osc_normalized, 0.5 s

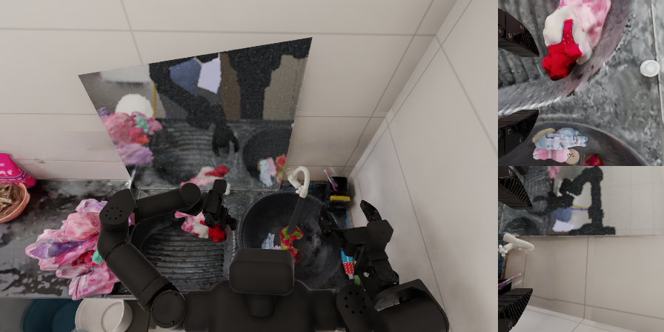R 268 -232 481, 95 12 -28, 13 -99 1, 105. L 373 129 17, 2 -13 -99, -16 -98 12, 76. Camera -102 47 1264, 53 -2 -85, -1 -100 2

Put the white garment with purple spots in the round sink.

[0.000, 0.000, 0.000, 0.000, 0.000, 0.000, -1.00, 0.088, 0.356, -0.075, 0.034, 0.018, -0.045, -0.45]
